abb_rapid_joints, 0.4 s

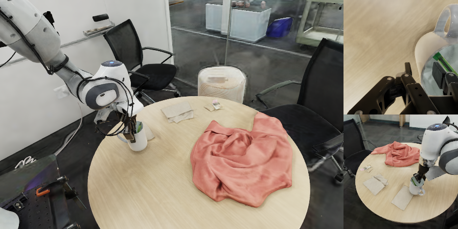R joints 21 26 -7 -130 4 157 43, 515 129 103, 0 0 -100, 55 83 0, 37. Camera 353 -537 722, 38 69 -62, 84 -54 -9
MoveAbsJ [21.2,25.7,-6.9,-130.5,4.1,156.7,43.4], vmax, fine, tool0;
g_MoveTo 36.7;

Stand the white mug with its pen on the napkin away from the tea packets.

MoveAbsJ [21.2,25.3,-7.0,-130.7,4.0,156.5,43.5], vmax, fine, tool0;
g_MoveTo 36.2;
